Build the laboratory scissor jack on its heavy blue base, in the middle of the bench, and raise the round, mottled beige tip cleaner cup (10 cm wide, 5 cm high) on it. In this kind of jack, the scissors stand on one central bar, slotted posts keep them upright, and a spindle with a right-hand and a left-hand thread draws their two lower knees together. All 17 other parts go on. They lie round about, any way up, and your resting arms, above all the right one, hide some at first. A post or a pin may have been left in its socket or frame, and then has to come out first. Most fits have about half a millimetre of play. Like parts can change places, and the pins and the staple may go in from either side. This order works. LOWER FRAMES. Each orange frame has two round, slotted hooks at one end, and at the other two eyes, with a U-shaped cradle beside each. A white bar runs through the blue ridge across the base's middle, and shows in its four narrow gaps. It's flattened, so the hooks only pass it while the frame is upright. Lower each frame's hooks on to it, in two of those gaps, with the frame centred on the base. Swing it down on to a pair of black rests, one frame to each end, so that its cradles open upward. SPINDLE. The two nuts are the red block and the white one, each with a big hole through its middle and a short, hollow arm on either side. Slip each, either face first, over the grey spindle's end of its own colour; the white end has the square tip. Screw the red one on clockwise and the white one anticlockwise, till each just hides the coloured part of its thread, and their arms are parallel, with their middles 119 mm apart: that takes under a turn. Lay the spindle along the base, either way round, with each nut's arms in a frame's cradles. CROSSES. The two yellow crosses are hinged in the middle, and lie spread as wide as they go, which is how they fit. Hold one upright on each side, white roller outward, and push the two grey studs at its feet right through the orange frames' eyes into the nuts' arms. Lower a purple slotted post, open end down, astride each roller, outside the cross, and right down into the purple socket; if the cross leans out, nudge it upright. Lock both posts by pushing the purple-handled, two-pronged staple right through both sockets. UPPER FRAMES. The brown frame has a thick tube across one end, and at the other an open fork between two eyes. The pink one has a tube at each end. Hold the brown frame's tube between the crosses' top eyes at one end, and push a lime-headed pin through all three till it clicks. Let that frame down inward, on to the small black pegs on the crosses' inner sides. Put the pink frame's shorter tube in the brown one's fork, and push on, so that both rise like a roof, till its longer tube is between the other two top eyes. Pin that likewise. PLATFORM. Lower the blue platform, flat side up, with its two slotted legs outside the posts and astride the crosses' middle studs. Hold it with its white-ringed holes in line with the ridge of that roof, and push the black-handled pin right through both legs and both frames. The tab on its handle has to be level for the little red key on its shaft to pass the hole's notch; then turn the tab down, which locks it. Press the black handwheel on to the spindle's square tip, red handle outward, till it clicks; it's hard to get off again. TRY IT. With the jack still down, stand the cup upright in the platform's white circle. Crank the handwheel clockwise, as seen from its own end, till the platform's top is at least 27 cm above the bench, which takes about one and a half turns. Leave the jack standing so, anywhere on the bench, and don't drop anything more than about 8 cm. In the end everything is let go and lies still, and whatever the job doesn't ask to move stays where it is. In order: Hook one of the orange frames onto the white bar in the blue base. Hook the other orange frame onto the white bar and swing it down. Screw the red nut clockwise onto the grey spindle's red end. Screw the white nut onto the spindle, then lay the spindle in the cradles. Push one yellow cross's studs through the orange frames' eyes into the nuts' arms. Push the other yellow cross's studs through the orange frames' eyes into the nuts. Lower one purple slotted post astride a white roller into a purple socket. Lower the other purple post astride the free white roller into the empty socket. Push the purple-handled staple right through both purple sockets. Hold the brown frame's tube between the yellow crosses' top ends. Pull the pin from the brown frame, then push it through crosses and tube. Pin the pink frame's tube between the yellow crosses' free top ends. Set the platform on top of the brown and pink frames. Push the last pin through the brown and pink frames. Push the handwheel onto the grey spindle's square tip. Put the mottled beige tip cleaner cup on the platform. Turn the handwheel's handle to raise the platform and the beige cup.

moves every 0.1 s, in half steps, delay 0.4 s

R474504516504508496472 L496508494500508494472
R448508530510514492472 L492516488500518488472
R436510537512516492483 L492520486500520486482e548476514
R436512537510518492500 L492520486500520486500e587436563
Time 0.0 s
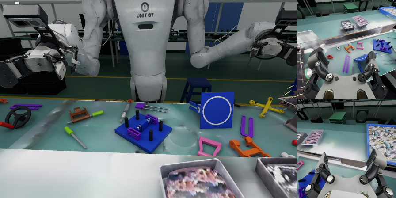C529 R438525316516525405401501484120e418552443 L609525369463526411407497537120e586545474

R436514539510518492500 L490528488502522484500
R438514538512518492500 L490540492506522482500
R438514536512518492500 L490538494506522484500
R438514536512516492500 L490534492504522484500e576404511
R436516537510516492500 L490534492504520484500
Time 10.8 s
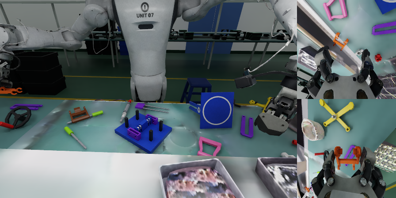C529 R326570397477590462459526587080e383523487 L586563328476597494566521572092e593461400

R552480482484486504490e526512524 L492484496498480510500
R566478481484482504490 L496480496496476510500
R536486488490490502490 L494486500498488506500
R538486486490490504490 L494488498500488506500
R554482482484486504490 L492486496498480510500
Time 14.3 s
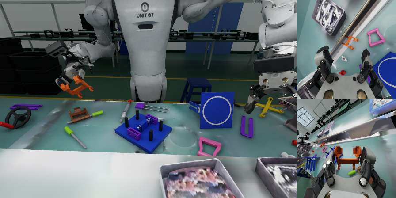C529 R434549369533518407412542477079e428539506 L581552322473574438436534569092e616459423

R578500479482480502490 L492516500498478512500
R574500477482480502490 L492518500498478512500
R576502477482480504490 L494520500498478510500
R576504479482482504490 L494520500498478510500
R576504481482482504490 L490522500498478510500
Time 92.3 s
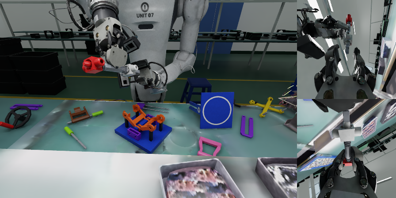C529 R482525336518581445583457464016e411439411 L495531356470451418519582445041e560551472

R512532516508470512490e522494494 L562496524498498466500
R506520508504482508490 L544496516500498478500
R506520508504482508490 L542496516498498478479e540480528
R512530514506470512490 L556500520498498468479
R506522510504482508490 L546502514500498478487
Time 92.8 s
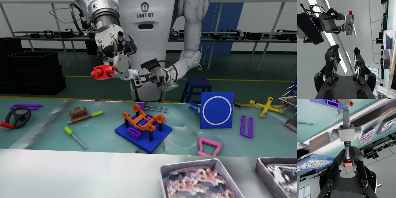C529 R485531339523586454592466482016e413439410 L507532363463457418534576444041e572548480

R504522510506482508490 L542500516500498478500
R510530514508472512490 L556502520498498468500
R506522508504482508490 L542502514498498478500
R506522510504482508490 L542504514500498478500
R510530516506472512490 L556506520500498468500
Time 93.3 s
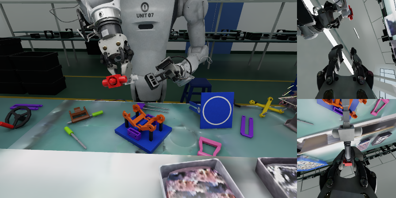C529 R487536342524589462596473499016e417439408 L518531366456464418550566444020e585541487

R506522510506482510490 L542504516500498476500
R506522510506480510490 L540506516498498476500
R510530512506470512490 L556508520498498468500
R506524510504482508490 L542506514500498478500
R506522510504482508490 L540506516500498478500
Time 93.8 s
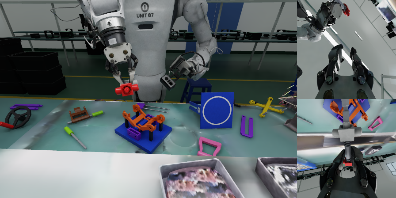C529 R489542345523593471597482517016e422440406 L530532370450474417565552445020e598531492

R510528514508472512490 L556510522498498468500
R506522510506482510490 L542508514500498478500
R506522508504482510490 L542512514500498478500
R508530514506472512490 L556514520498498468500
R506524512506480508490 L540510516500500478500
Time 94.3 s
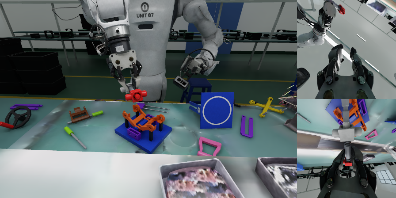C529 R492548349520596481591488539016e428441403 L543533374447485417577533445020e606520496

R506522510506482508490 L540512516500500478500
R508528514506472512490 L556516520500498470500
R506522510504480510490 L542512514500498478500
R506522510504482510490 L542514516500498478500
R508528512506472512490 L554520520498498468500
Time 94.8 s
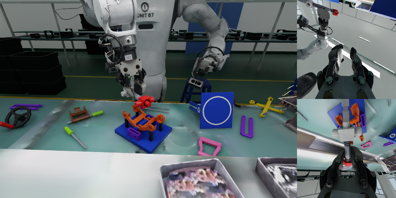C529 R494553351516598488583493555016e435444401 L554536378446495416582516446020e611508500

R506524512506480508490 L544516514500498478500
R506524510504482508490 L546518514502498478500
R508530514506472512490 L558522520500496470500
R508524512506480510490 L546518516500496478500
R502534504502492506490 L546518514500498478500
